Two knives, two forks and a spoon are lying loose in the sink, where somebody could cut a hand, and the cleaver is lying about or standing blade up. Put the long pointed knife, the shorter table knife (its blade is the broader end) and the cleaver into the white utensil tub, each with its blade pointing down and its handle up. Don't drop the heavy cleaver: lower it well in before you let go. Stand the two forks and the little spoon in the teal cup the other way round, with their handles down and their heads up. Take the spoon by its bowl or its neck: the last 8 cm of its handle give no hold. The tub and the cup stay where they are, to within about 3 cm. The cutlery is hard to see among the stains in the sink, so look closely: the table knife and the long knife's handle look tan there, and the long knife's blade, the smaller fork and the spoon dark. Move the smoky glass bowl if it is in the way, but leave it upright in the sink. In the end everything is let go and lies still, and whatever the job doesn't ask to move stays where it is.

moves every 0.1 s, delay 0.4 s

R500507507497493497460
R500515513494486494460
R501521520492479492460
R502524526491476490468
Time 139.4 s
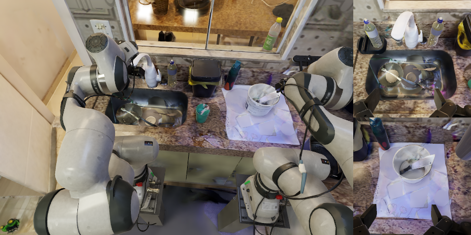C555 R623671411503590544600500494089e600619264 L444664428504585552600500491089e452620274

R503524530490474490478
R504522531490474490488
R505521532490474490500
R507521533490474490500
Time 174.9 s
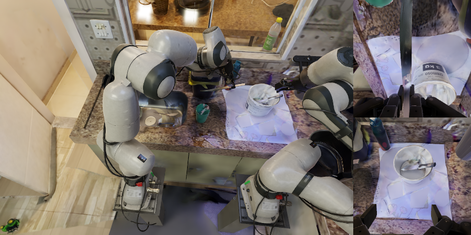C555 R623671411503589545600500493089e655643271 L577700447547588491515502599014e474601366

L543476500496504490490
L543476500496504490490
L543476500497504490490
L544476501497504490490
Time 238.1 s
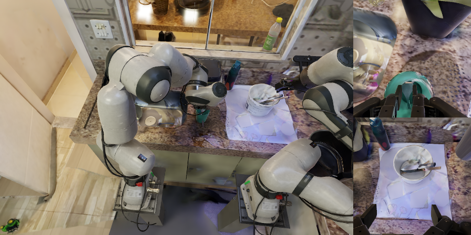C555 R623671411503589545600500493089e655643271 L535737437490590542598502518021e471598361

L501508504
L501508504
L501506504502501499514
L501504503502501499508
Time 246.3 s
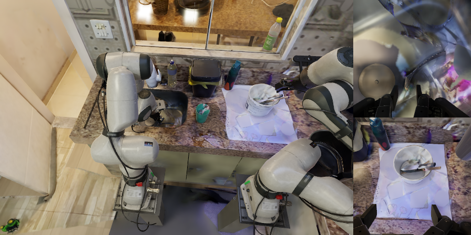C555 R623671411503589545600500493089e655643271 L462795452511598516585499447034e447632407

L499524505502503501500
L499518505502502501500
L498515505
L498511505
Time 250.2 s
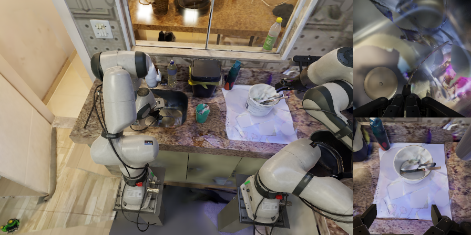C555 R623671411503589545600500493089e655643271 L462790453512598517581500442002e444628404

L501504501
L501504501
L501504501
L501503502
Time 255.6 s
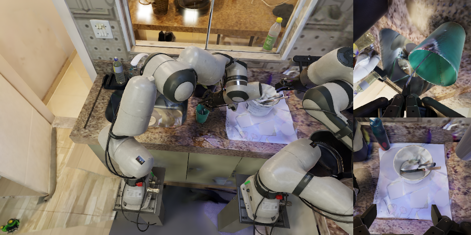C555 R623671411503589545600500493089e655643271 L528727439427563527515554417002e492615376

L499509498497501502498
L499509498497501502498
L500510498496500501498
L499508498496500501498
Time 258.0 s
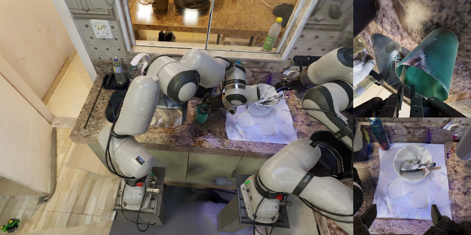C555 R623671411503589545600500493089e655643271 L529734438427563525514551415016e494618378

L503473498
L501453500499501499500
L498436501498503498500
L482447506496505495500
L467465511494507492500
L454485512492508491500
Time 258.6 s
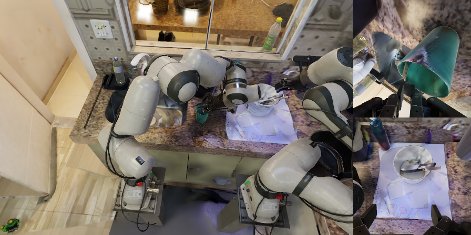C555 R623671411503589545600500493089e655643271 L529730438426562525514550415016e493616377

L445504512492509490500
L443514510492510490500
L445516507493510490500
L447516504493510491522
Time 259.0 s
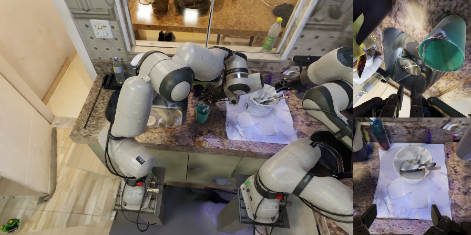C555 R623671411503589545600500493089e655643271 L527717441429566525513546412016e488610373

L448515503494510491522
L450514502494510491519
L449514502495510490509
L449515501495510490500
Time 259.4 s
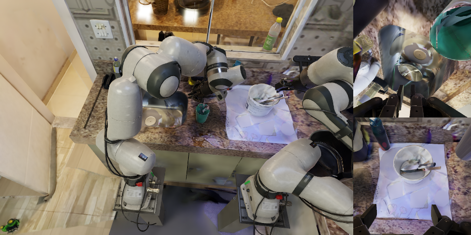C555 R623671411503589545600500493089e655643271 L513721447437574523510537408018e477604370

L449514500496510491500
L449514499496510492500
L450515499496510492500
L451515499497510492500
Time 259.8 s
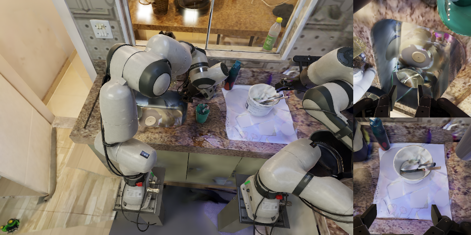C555 R623671411503589545600500493089e655643271 L500726450445581522505530405038e470600367

L451515498497511492500
L451516497498511493500
L452515496498510493500
L453516495498510493500
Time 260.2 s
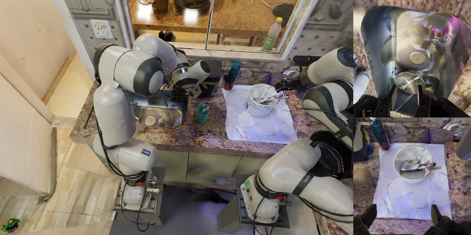C555 R623671411503589545600500493089e655643271 L486731452454586520501523403038e464597364

L454516494498510494500
L455516494498510494500
L456517493498509494500
L457518493498509494500
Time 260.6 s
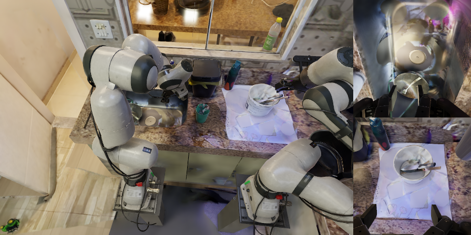C555 R623671411503589545600500493089e655643271 L471737454463591519494519402038e458596364

L459520493498509494500
L460523494498509494500
L461525495497509494500
L463526496497509495500
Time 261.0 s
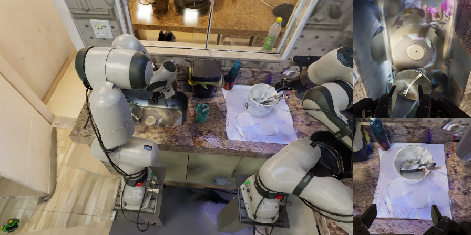C555 R623671411503589545600500493089e655643271 L458741455468593519489516402038e454596365

L464527497498509495500
L464527499498509495500
L466527502498509495500
L465528505499509496500
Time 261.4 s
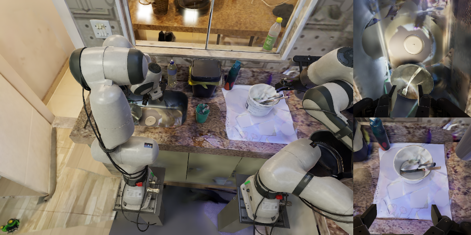C555 R623671411503589545600500493089e655643271 L444746456473594518483514403038e450598368

L466529508499509496500
L468530509499508496500
L470531512499508496500
L471532515499508497500
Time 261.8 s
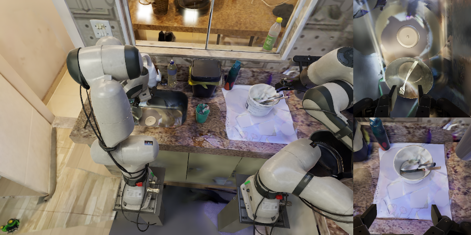C555 R623671411503589545600500493089e655643271 L431752456477596517476512404038e445601374

L473532516499508497500
L476533520498507497500
L478534523498507497500
L480533525498507497500
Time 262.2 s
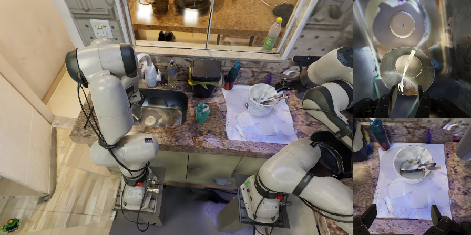C555 R623671411503589545600500493089e655643271 L417760459479596516469509405038e438606382

L481534528497507498500
L484532529497506498500
L487529528497505499500
L491524524497504499500
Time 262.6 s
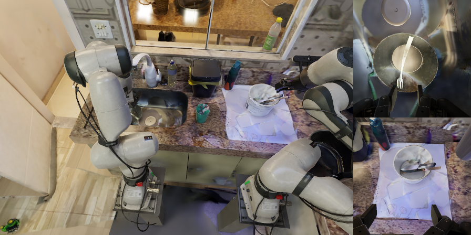C555 R623671411503589545600500493089e655643271 L408767463480597515463507407038e432613389

L494520520497503499500
L496517516498502498500
L497513513498502498500
L499510508
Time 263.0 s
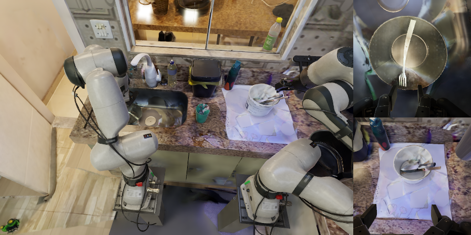C555 R623671411503589545600500493089e655643271 L401775471480597513457504410038e426621395

L500508506
L501507505499501498500
L501507505
L501507505
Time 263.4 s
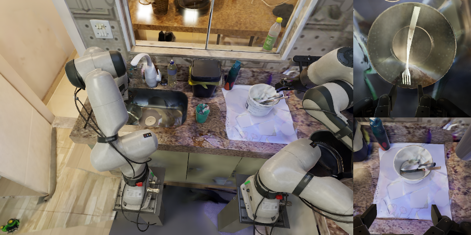C555 R623671411503589545600500493089e655643271 L397780477480597511454501411038e423627398

L501508505499501498500
L502507503
L504505502
L505503500
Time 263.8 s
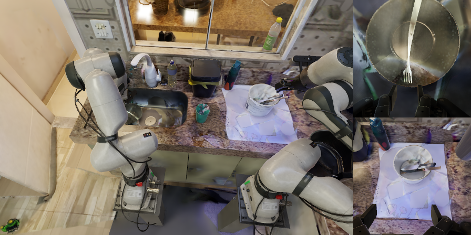C555 R623671411503589545600500493089e655643271 L396781479480597510453500412038e422630400

L506502499
L506501498
L506501497
L505501497
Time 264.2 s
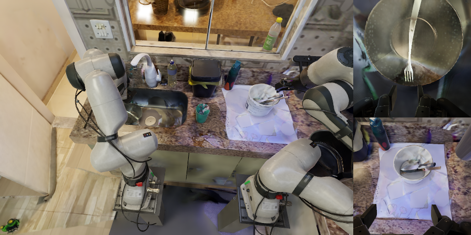C555 R623671411503589545600500493089e655643271 L395782480480597510452499412038e421631400

L503501497
L502500497
L502500497
L502499498
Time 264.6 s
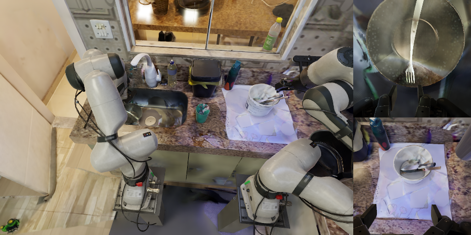C555 R623671411503589545600500493089e655643271 L396783480481598510452499412038e420631400

L502499498
L501499498
L500499498
L500498499
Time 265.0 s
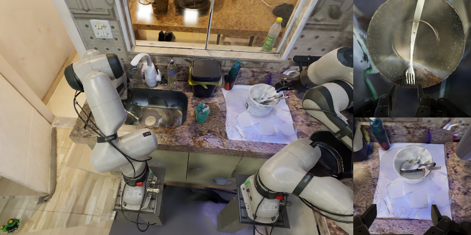C555 R623671411503589545600500493089e655643271 L396783480482598510452500412038e419632400

L499498499
L499498500
L499498500
L499498500
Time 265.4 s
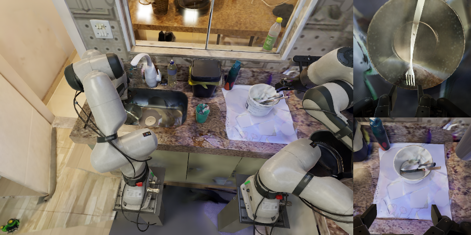C555 R623671411503589545600500493089e655643271 L396783480482598510452500412038e419632400

L499506499
L499514499499500499500
L498524499499501499500
L498532501499501498500
L498530503
L497530507500501498500
L496527510
L496524511502502498500
L497522511502502498500
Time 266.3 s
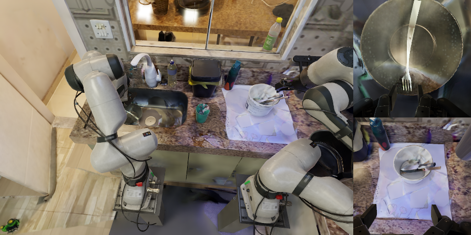C555 R623671411503589545600500493089e655643271 L397787477483598508452498412038e419634401

L497521511502501498500
L498520511
L499516511
L500516511
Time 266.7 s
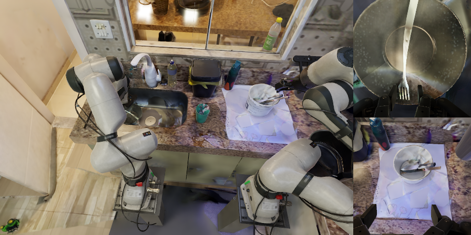C555 R623671411503589545600500493089e655643271 L396793476484599506451498413038e417638402

L499516511502501498500
L499514511
L499514511
L500513510
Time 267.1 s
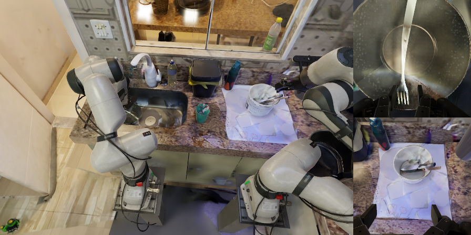C555 R623671411503589545600500493089e655643271 L396796476485599506451497413038e416641403

L500512510
L501510510
L501509510
L501509510
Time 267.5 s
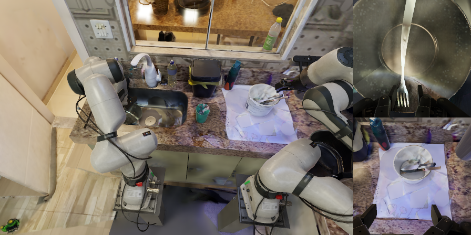C555 R623671411503589545600500493089e655643271 L396798477485599506451497413038e416642404

L501508510
L500508508
L500507505
L500504503
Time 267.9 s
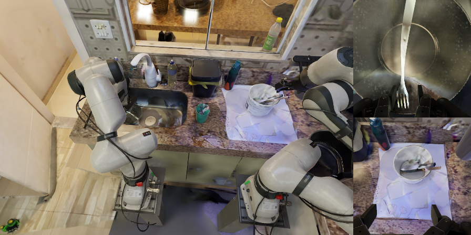C555 R623671411503589545600500493089e655643271 L396798477485599506451498413038e415643404

hold
hold
L500497500
L500497499
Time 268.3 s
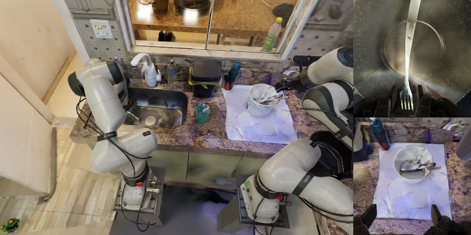C555 R623671411503589545600500493089e655643271 L396801479486599508450500413038e415645405

L500498499
L500498499
L500498499
L500498499
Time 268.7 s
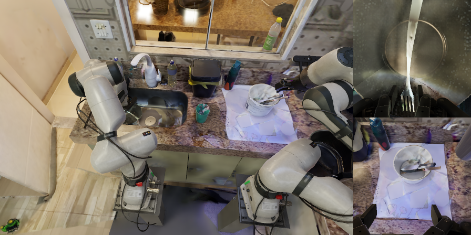C555 R623671411503589545600500493089e655643271 L396801479487599508450500413038e414646405

L500498499
L500498499
L500498499500500500462
L500498499500500500462
L500498498500500500466
L500498498499500500476
L500499498499500500483
L500499497499500500484
L500499497499500500484
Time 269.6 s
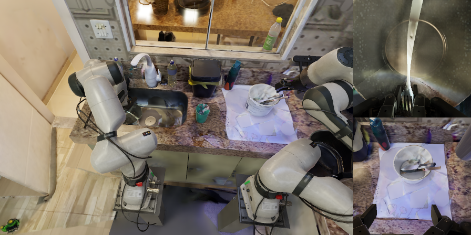C555 R623671411503589545600500493089e655643271 L396801480487599508450500413017e414646405

L500499497
L500499497
L500500497
L500500497
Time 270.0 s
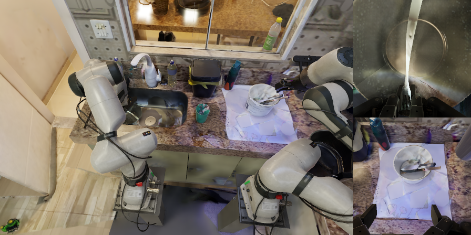C555 R623671411503589545600500493089e655643271 L396800480487599508450500413016e414646405

L501494498
L501487499
L500468500
L500451500
L499446499
L499446497
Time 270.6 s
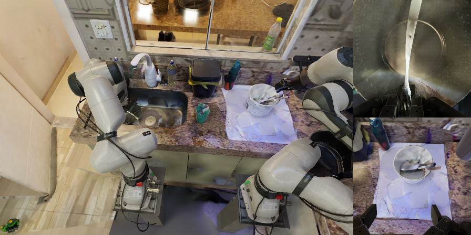C555 R623671411503589545600500493089e655643271 L396800479487599507450500413016e414644404

L499464495
L501481494
L501495495
L502502497
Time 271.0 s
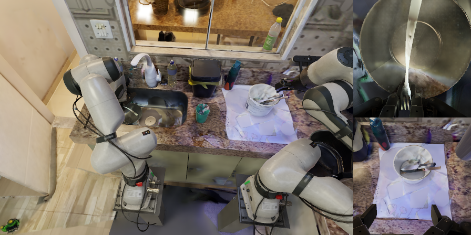C555 R623671411503589545600500493089e655643271 L396786481487599508450500413016e414636400

L501504499
L500503502
L499502503
L499501503
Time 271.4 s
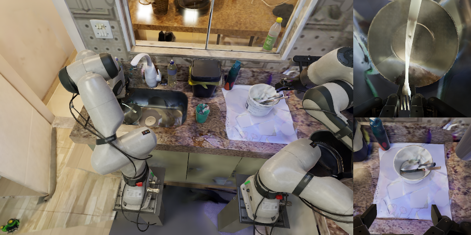C555 R623671411503589545600500493089e655643271 L396781479486599507450499413016e415631397

L499501504
L500501504
L500502504
L500502504
L500502504
L506494494502501501490
L512487484503502503490
L521475467505503504490
L528462452505503506490
L535450445505503507490
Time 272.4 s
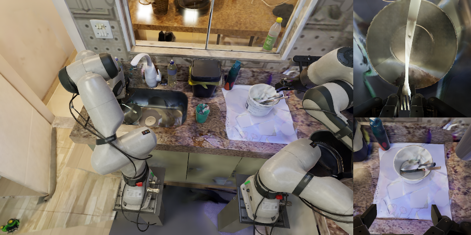C555 R623671411503589545600500493089e655643271 L396781479487599507450499413016e415630397

L527455455503501506490
L530450456504501505490
L536449461504502506490
L544447462505503506490
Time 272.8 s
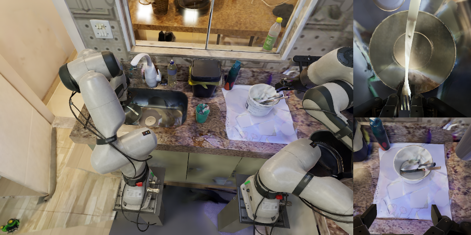C555 R623671411503589545600500493089e655643271 L401778474486598513446503416016e419625395

L553445468504502508490
L558443475504502509490
L558443482505502511490
L555444486505501513490
